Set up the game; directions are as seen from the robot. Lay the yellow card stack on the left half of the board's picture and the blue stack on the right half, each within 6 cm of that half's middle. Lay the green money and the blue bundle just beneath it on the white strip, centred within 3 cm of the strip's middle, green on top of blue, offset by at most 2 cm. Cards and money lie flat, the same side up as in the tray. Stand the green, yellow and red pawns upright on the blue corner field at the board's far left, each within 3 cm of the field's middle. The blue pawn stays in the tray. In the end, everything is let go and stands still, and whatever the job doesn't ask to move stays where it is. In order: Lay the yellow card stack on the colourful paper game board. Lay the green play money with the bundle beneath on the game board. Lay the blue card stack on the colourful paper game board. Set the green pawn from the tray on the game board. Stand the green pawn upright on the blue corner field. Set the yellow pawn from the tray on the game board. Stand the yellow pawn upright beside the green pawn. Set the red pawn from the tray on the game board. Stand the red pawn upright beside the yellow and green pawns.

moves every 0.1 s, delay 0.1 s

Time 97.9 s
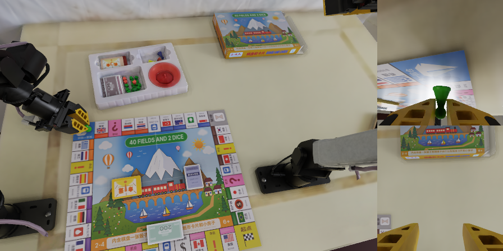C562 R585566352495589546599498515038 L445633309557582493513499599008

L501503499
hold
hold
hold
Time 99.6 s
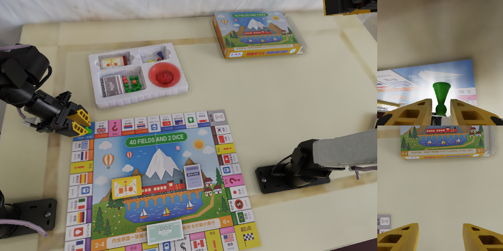C562 R585566352495589546599498515039 L445634308557582491513501599017

L485462507505502500507
L481452516512503499500
L486459515518509499500
L491470510520514500500
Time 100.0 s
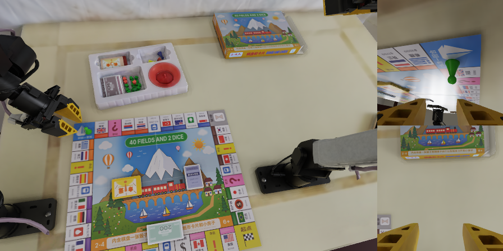C562 R585566352495589546599498515039 L441625307557581489514504599026

L497478503524523501500
L498480500528528501500
L500482497532534501500
L502485493533537501500
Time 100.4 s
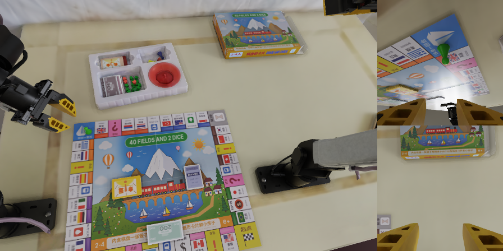C562 R585566352495589546599498515039 L441619307556583495533484593026

L502490489532539502500
L501493487531540503500
L501494487531541503500
L501494487531541504500
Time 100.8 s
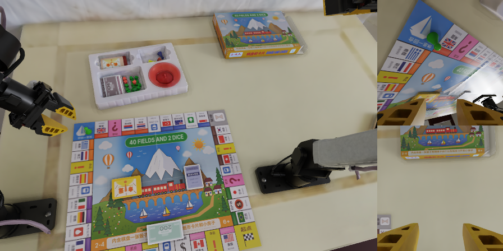C562 R585566352495589546599498515039 L442616303554584499563460567026

R494501508500499500490 L500494487532541504500
R488503516499498501490 L500493488532541504500
R474508532498497502495 L500494490532541504500
R462509543498497504500 L500494490531541504500
